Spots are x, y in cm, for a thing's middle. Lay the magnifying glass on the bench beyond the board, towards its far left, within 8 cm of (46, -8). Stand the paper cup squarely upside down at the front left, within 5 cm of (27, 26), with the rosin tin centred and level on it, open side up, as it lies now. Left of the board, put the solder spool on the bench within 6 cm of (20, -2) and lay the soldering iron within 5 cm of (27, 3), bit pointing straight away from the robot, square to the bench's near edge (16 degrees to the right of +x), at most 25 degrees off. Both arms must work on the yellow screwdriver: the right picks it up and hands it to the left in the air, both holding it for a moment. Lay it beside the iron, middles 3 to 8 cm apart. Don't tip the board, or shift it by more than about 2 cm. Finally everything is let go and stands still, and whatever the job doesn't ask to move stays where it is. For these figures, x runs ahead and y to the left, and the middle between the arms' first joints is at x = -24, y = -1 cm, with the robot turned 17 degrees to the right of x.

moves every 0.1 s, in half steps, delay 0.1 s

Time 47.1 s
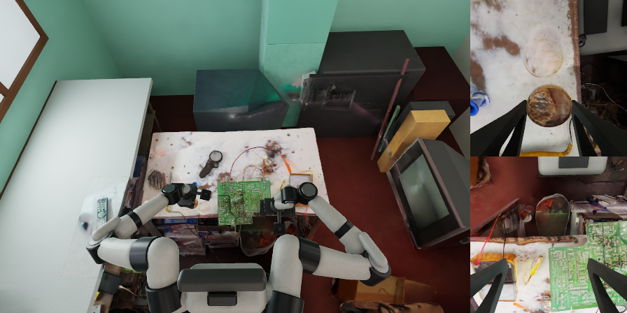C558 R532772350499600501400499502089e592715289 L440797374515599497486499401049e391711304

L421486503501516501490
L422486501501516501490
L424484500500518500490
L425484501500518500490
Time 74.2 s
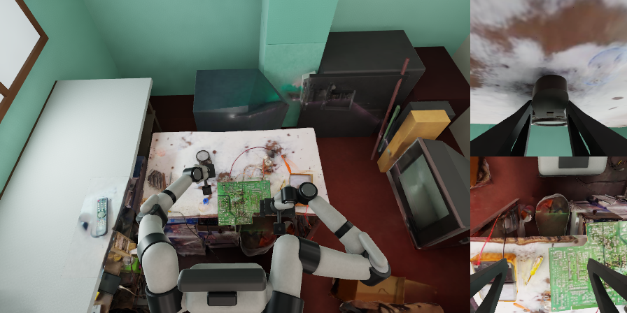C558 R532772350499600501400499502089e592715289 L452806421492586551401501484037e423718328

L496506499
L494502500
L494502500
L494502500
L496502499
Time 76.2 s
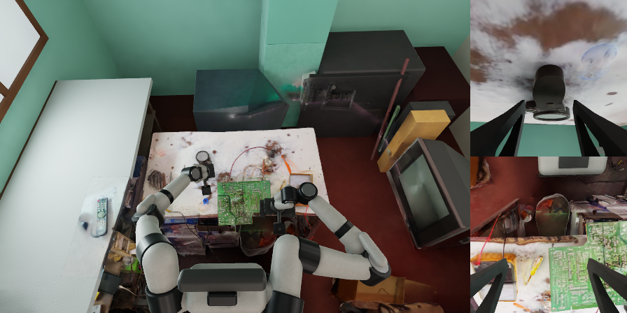C558 R532772350499600501400499502089e592715289 L451801420493586550401501485053e419716326

L430486451496506502500
L452494466
L458492469
L463486463499506499500
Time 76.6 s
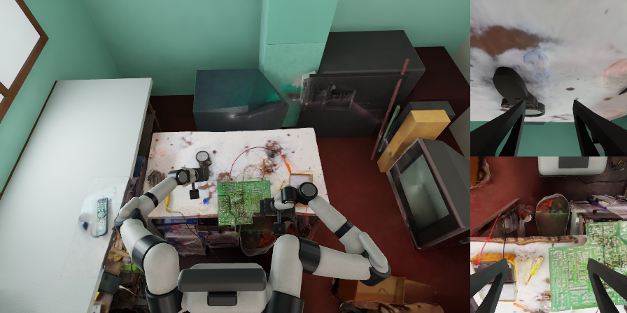C558 R532772350499600501400499502089e592715289 L439799412493587549401499488053e408710321

L447490454499506499500
L451494471
L452494469499502501500
L463490463500506497500
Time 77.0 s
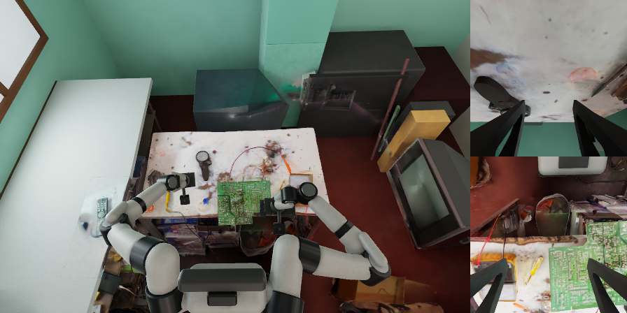C558 R532772350499600501400499502089e592715289 L430797405494587548400498490053e400705315

L449490455499506499500
L451492471
L455492472500502500500
L465490464500506497500
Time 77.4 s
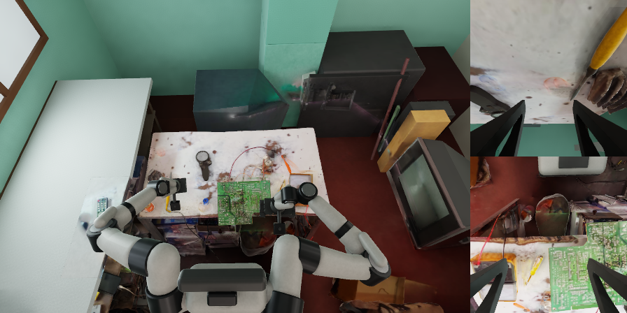C558 R532772350499600501400499502089e592715289 L421796397495588547400499492053e395700309

L453492459
L452492469499502501500
L467498477
L480502484501506499500
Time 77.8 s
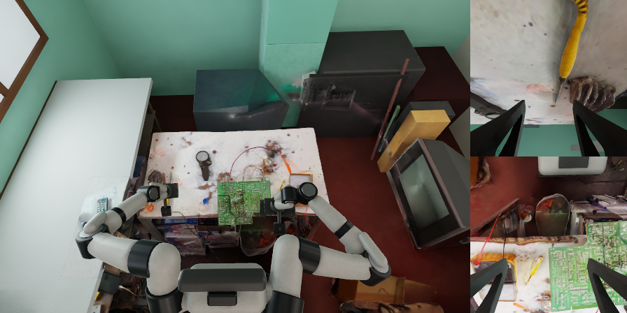C558 R532772350499600501400499502089e592715289 L412795390496588547400499494053e391696304

L484508482
L482508484
L487510482
L492510485
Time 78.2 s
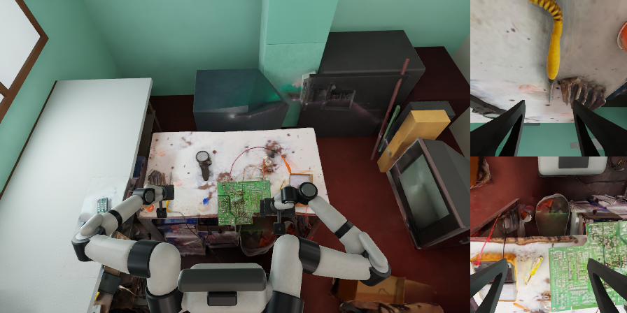C558 R532772350499600501400499502089e592715289 L408795388497588548400499496053e390695302

L495508487497502500500
L497508489
L494508489
L492508488497504497500
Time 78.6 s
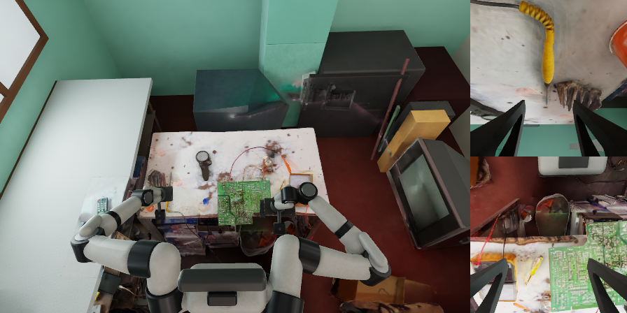C558 R532772350499600501400499502089e592715289 L407796387497588548400499496053e389695301

L494510486
L495510490
L497508492
L500506494
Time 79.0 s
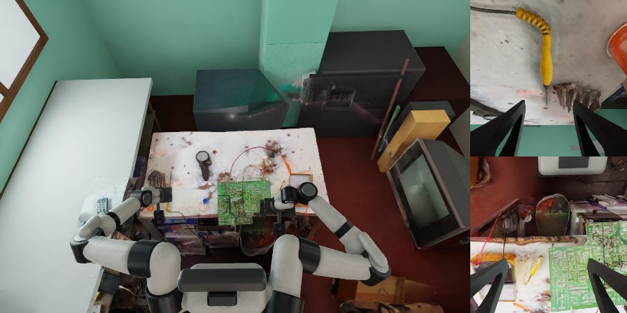C558 R532772350499600501400499502089e592715289 L406796386499588548400500497053e389695301

L501506493
L501506493
L501506493
L500504494
L500504497
hold
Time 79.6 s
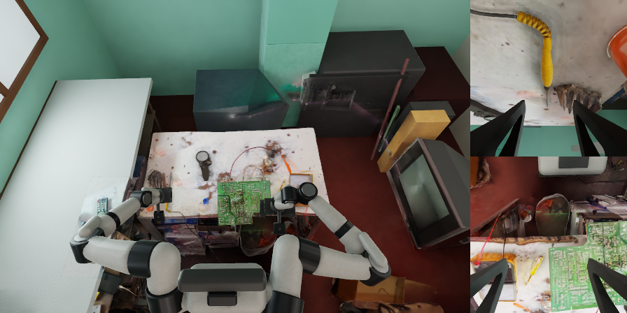C558 R532772350499600501400499502089e592715289 L407796386500588547400501498053e389695301

hold
hold
hold
L504516498500502500485
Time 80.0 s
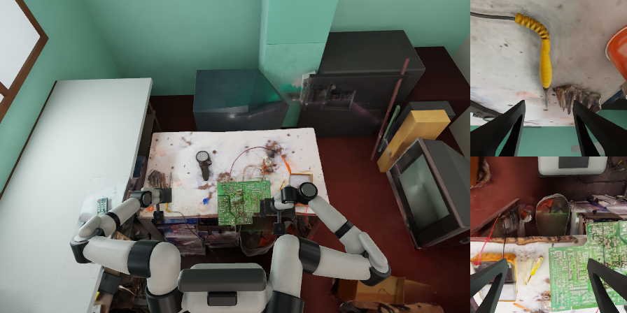C558 R532772350499600501400499502089e592715289 L406797386499588547400501498053e389695301

L506530497500502500485
L511532497500502500492
L510524504
L506516511
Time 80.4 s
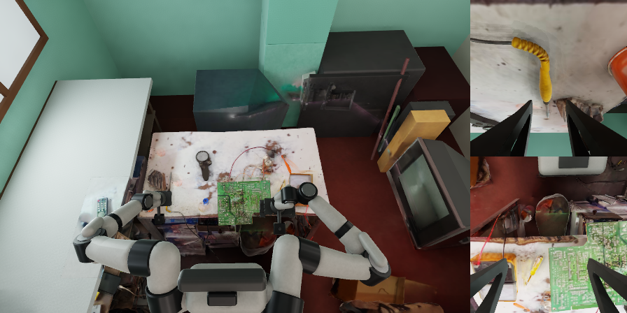C558 R532772350499600501400499502089e592715289 L407802384499589546400500499037e390698302

L503514511
L505510510
L503506514
L502504515
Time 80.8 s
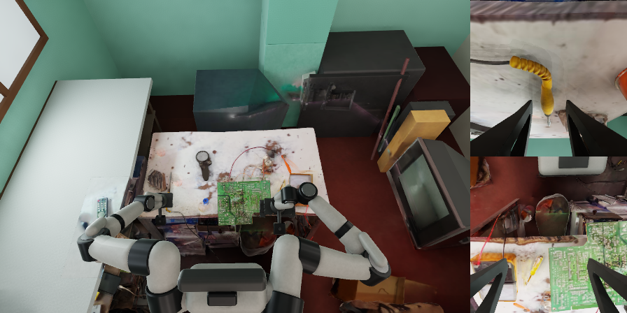C558 R532772350499600501400499502089e592715289 L407806384499589545400500500037e391700303

L503502514
L505504513
L502502513
L502498513
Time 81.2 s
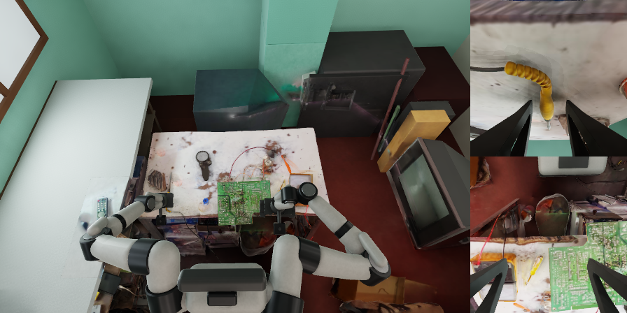C558 R532772350499600501400499502089e592715289 L407808384499589545400499500037e391702304

L503494511
L503494511
L503494511
L503496511
L502496507
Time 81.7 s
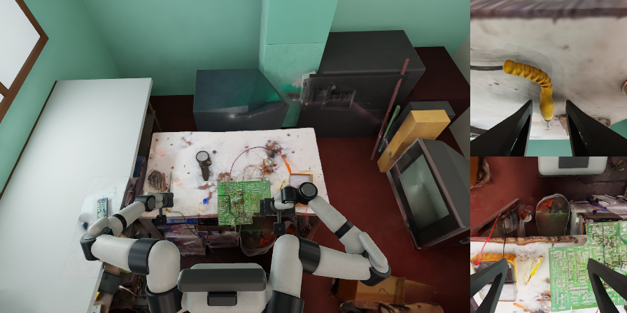C558 R532772350499600501400499502089e592715289 L407808385500589546400500499037e391702304

L500498503
hold
hold
L499498501500500500462
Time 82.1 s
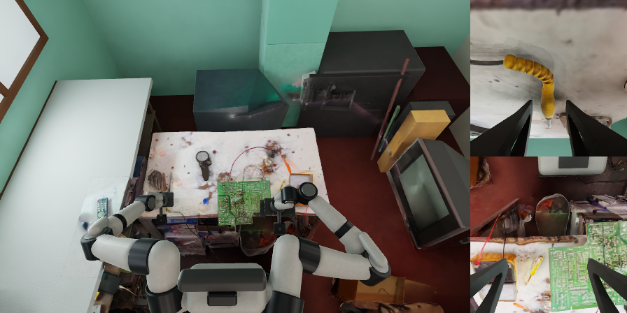C558 R532772350499600501400499502089e592715289 L407808386500589546400500499037e391703304

L499498501500500500462
L500500500500500500478
L500500500500500500487
L500500500500500500487
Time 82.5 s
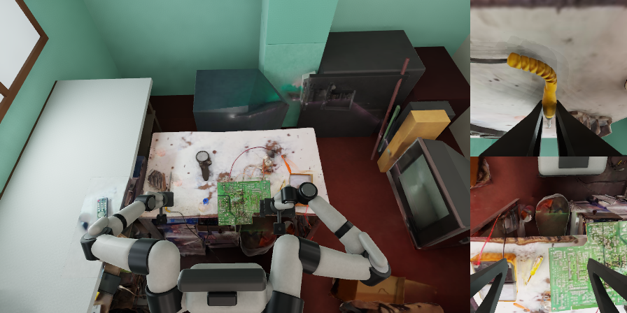C558 R532772350499600501400499502089e592715289 L407808386500589546400500499013e391702304

L500500500500500500487
L504490501
L506478503
L511464502
L510450507
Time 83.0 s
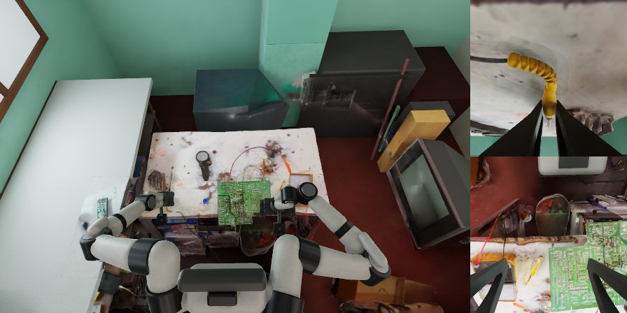C558 R532772350499600501400499502089e592715289 L408806386500588547400501499013e391702304

L504466504
L497488500
L496502493
L498504493
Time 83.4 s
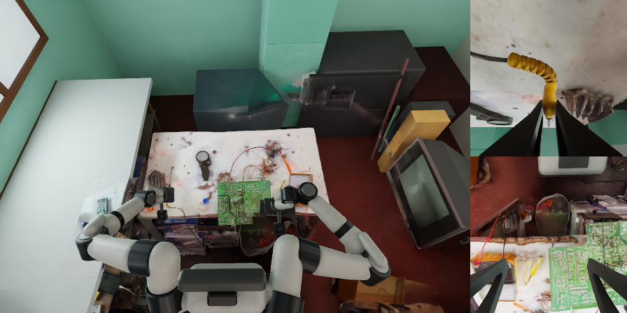C558 R532772350499600501400499502089e592715289 L410800388500588548400501499013e391698303

L498500496
hold
hold
hold
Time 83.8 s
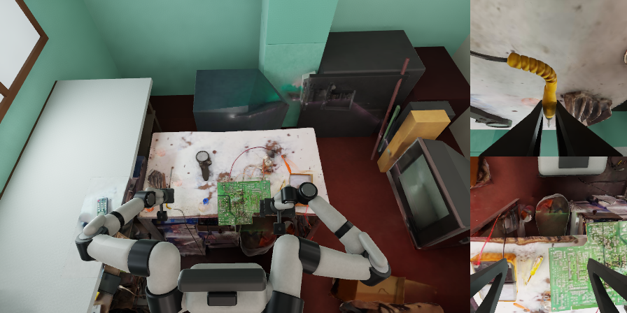C558 R532772350499600501400499502089e592715289 L409800387500588547400500499013e391698303

hold
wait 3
L520500502
L540500504
L564502508501498499490
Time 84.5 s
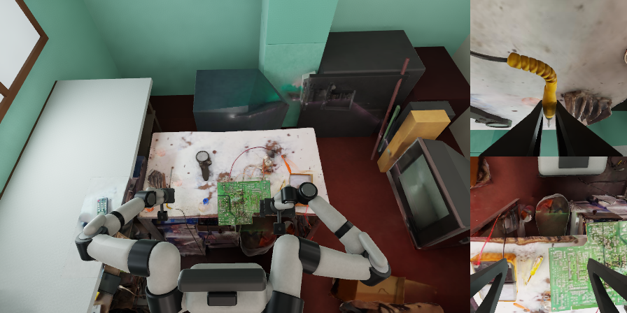C558 R532772350499600501400499502089e592715289 L411800387499588547400499498013e391698303

L580502511
L568502509
L561502511
L556502511500498500490
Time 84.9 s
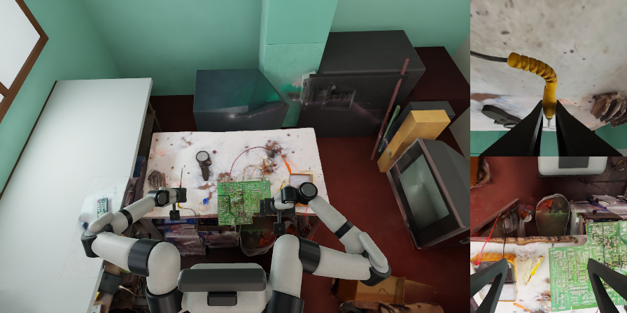C558 R532772350499600501400499502089e592715289 L424801388499589546400500498013e393700306

L557502509
L547502508
L529510507503498497490
L517518505
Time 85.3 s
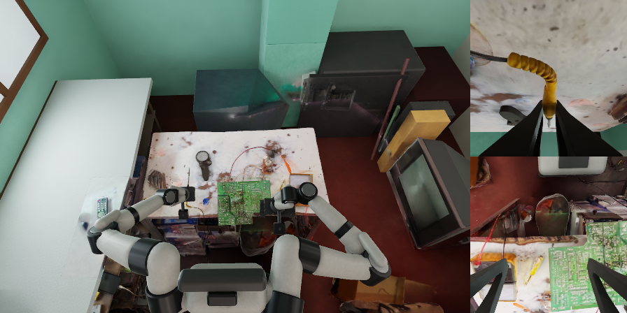C558 R532772350499600501400499502089e592715289 L433801390499589546400500497013e395703309

L517522502
L516522501
L509516503
L507514504
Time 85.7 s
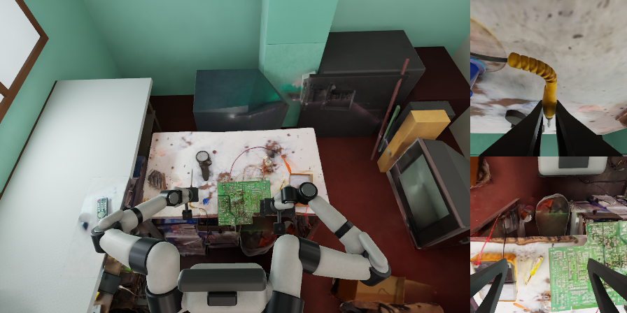C558 R532772350499600501400499502089e592715289 L436804389500589546400501497013e396705310

L506514505501498501490
L507514504
L507512504
L504512504
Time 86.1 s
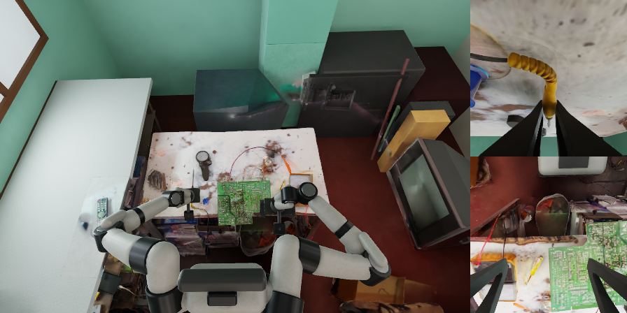C558 R532772350499600501400499502089e592715289 L438806389499589546400500497013e397707311

L502508504
L500506503
L500504503
L499504504
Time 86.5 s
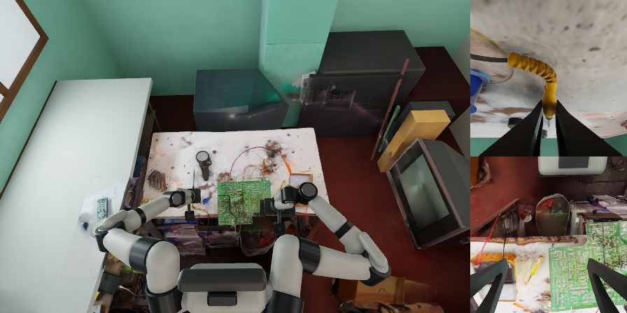C558 R532772350499600501400499502089e592715289 L438807389499589545400500497013e398708311

L500502503
L500502503
hold
hold
hold
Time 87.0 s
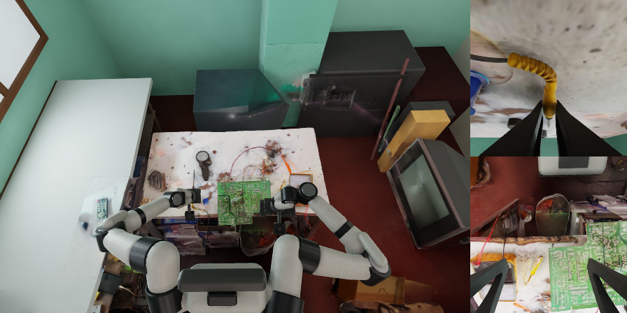C558 R532772350499600501400499502089e592715289 L438807389499589546400500496013e398708311

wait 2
R500500500500500500460 L499500501500498500526
R500500500500500500460 L499500501500498500526
R500500500500500500462 L500500500500500500521
R500500500500500500482
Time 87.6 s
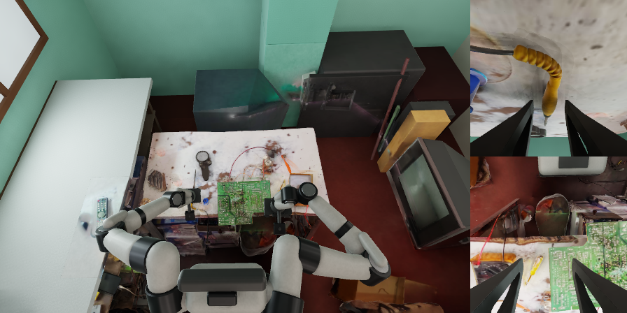C558 R532772350499600501400499502047e592715289 L438807390498589546400500496036e398708311

hold
hold
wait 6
L503476494498500490500
L504454490497500483500
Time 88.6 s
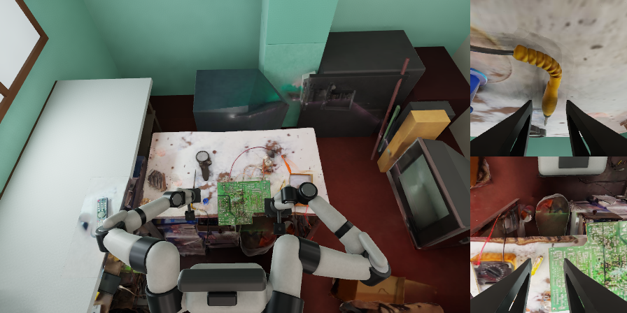C558 R532772350499600501400499502035e592715289 L438807389499589546400501496037e397707310

L513422495495502473500
L526402505495502468500
L537394513496502463500
L540398510495502465500
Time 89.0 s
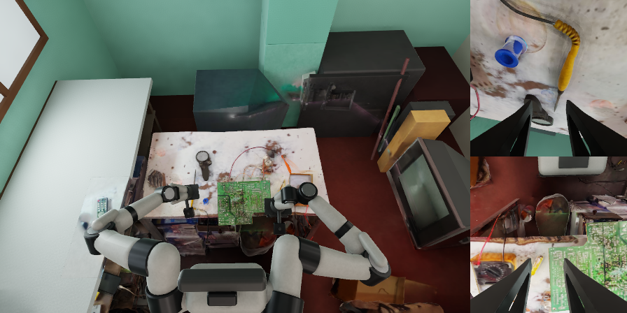C558 R532772350499600501400499502035e592715289 L443793388517589542402521495037e394700308

L540404507493502463500
L543402507493504463500
L543402507493504463500
L543402507493504463500
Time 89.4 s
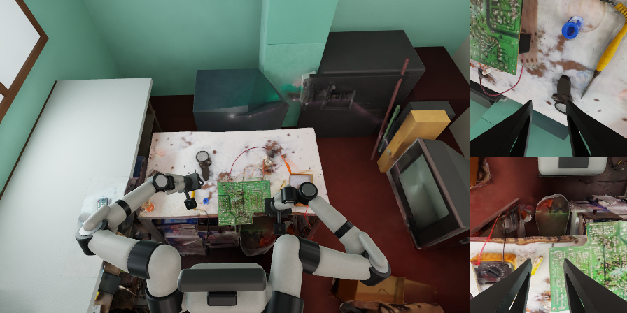C558 R532772350499600501400499502035e592715289 L452774389541584536411546495037e392693306

L540410510496502463500
L537416510496502463500
L533436506493502463500
L533448509493502463500
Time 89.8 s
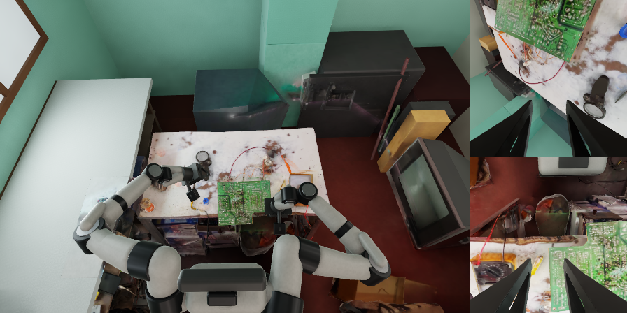C558 R532772350499600501400499502035e592715289 L460757390563571532427568494037e392691307

L523472505495502479500
L510496498497502492500
L501502496
hold
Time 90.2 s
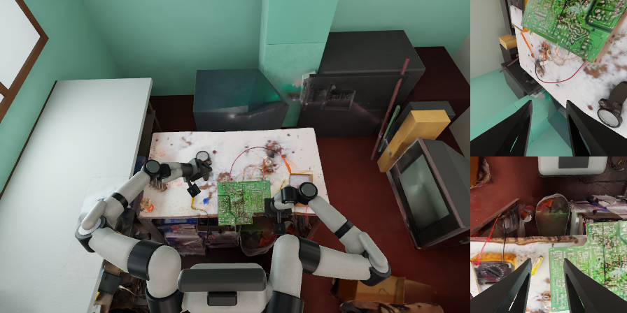C558 R532772350499600501400499502035e592715289 L464752392571564530435576492037e393692308

L501496499
L501496499
hold
hold
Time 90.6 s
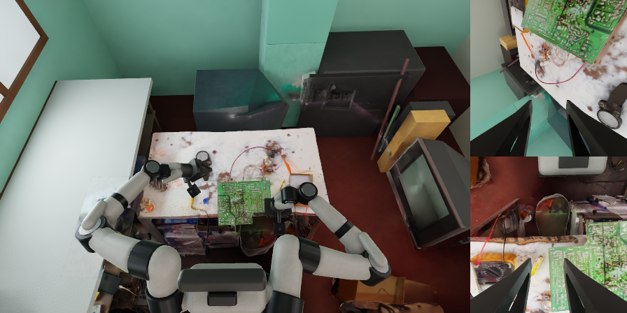C558 R532772350499600501400499502035e592715289 L464752391571563530436576492037e393692308

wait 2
R503506514501504501500e499506501
R510520551507516507500e492522506
R522538594516530512500e482542511
R527554621519538518500e472558518
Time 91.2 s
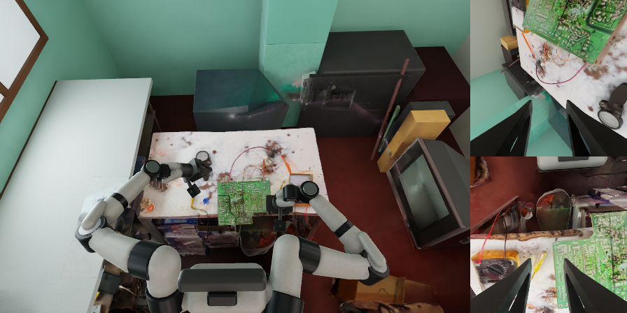C558 R535774357497600505400497509035e591717290 L464752391572563530436576493037e393692308

R531568625519540518500e464564524
R530574618518540516500e457564528
R522572597515532514500e456556527
R511562570512522511500e461544524
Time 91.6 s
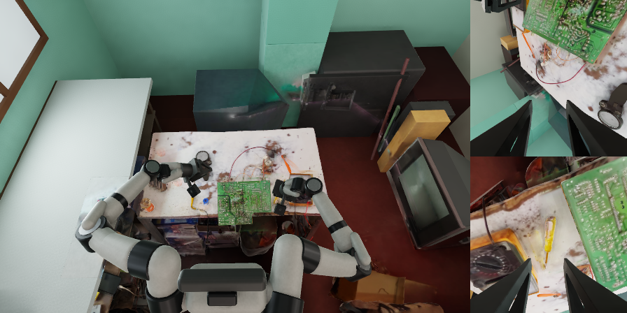C558 R544789381491598520408485535035e584728293 L464752391572563530436576493037e393692308

R501538542506512508500e474526516
R495512520502506504500e488512510
R493496510
R496496504
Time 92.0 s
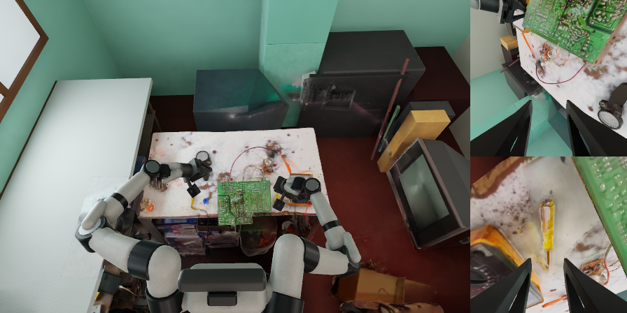C558 R545796388489596524412480542035e580734296 L464752391572563530436576493037e393692308

R496500502
hold
R496500502
hold
hold
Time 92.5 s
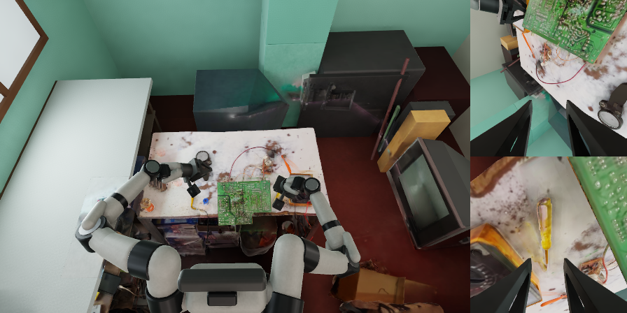C558 R544796388489596524412479542035e579734297 L464752391572563530436576493037e393692308

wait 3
R499518504500498500494
R499532507500496500494
R497534503
R496526502
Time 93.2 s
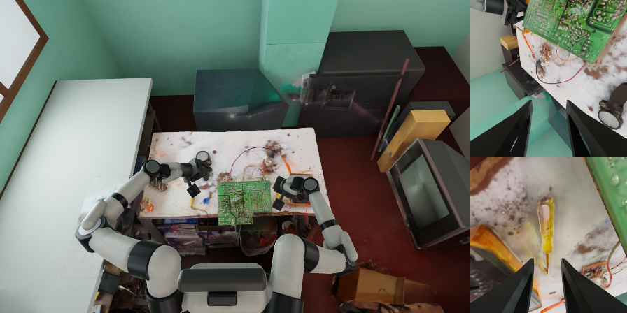C558 R545800389490596524411480542030e578735298 L464752391572563530436576493037e393692308

R497520503
R497520500
R497516500
R497514500
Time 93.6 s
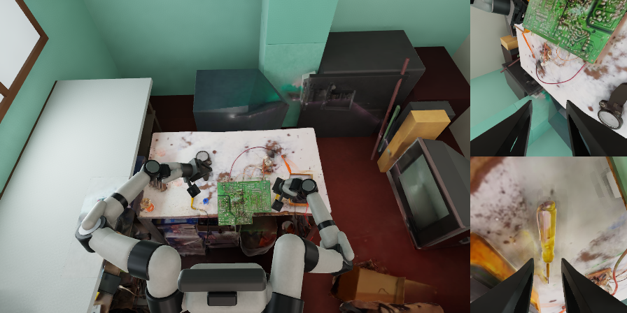C558 R544804390489596524411480541030e576737299 L464752391572563530436576493037e393692308

R499512499
R499512499
R499512499
R499514499
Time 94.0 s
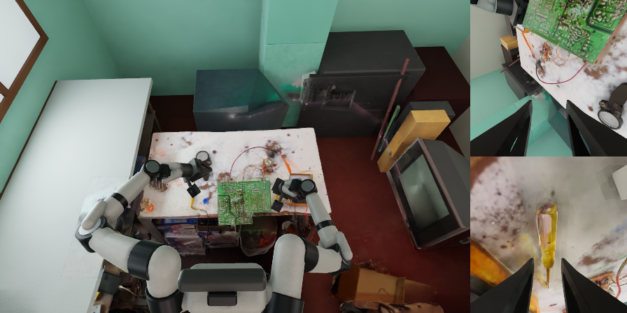C558 R544806390489596524411480541030e575738299 L464752391572563530436576493037e393692308

R499508499
hold
hold
hold
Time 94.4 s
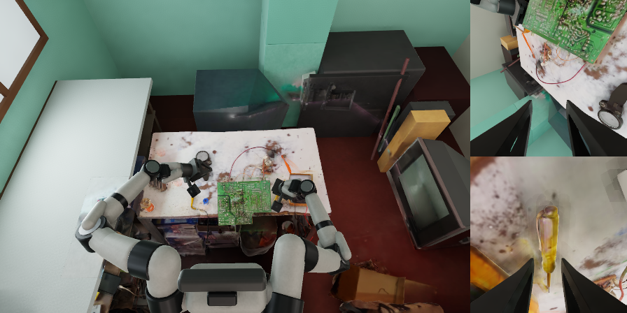C558 R544807390489596524411480541030e574738299 L464752391572563530436576493037e393692308

hold
hold
hold
R500502500500500500470
R500504500500500500470
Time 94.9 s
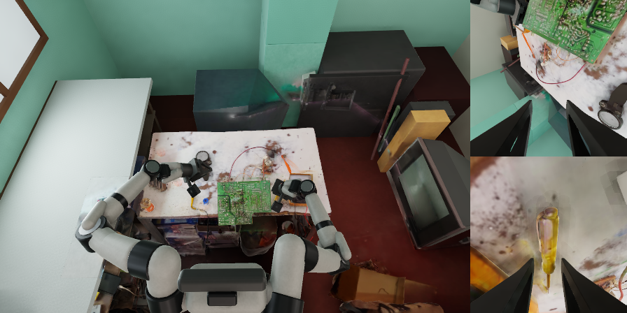C558 R544807390489596524411480541022e574738299 L464752391572563530436576493037e393692308

R500502500500500500485
R500502500500500500488
R500502500500500500488
R500504500500500500488
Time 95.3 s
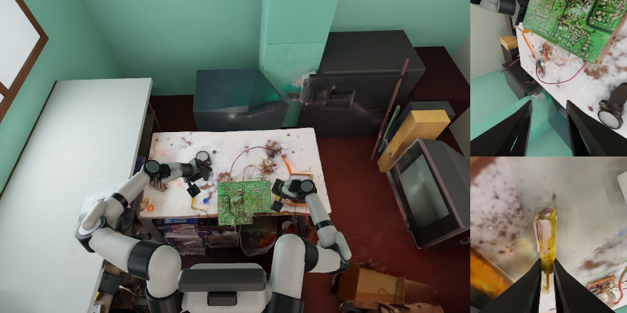C558 R544807390489596524411479541012e574738299 L464752391572563530436576493037e393692308

R497472509
R495442517
R500424514
R506422505
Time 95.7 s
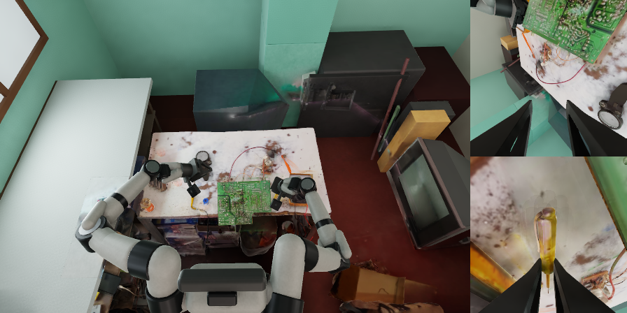C558 R541800392487596523411478540012e576736300 L464752391572563530436576493037e393692308

R514416491
R518400487
R517386488
R521386487
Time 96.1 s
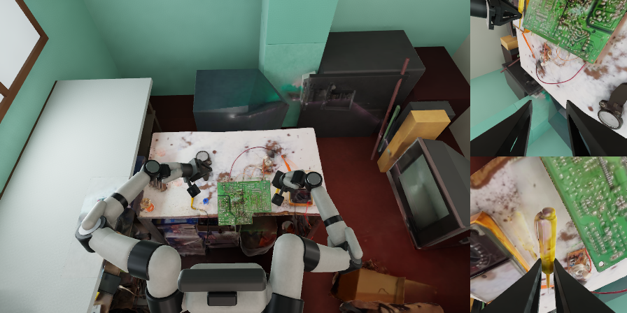C558 R542784389486596523411477540012e581729299 L464752391572563530436576493037e393692308

R514432491
R510476498
R506500497
R501504496
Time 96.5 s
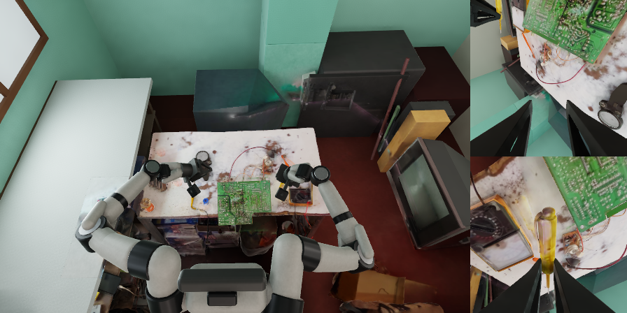C558 R545771389488596526411478540012e586722297 L464752391572563530436576493037e393692308

R500502494
R500502494
hold
hold
hold
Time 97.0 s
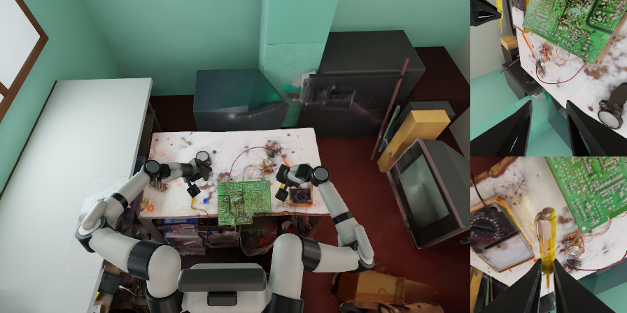C558 R545772389488596525411479540012e586722298 L464752391572563530436576493037e393692308

hold
R494500503500500503490e497502503
R481500518505498510490e490506510
R460500537508496521490e482512522
R441496554511496532490e472516536
R419488567513494539490e462516547
R398482569514488543490e452514557
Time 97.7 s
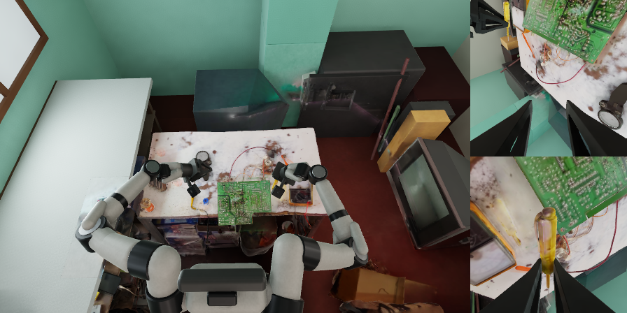C558 R537774395473592528415463538012e582724302 L464752391572563530436576493037e393692308

R376476565514484546490e443512564
R362468557513482548490e436504569
R350460546512478549490e430496569
R347454532510476545490e426488568
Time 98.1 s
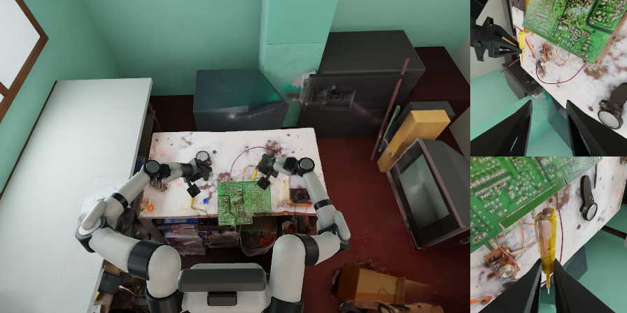C558 R513771406442576530428435526012e571726314 L464752391572563530436576493037e393692308

R349450518508476541490e424482563
R359450505505476535490e427476558
R377454497502476530490e431474551
R401458492502480524490e441474540
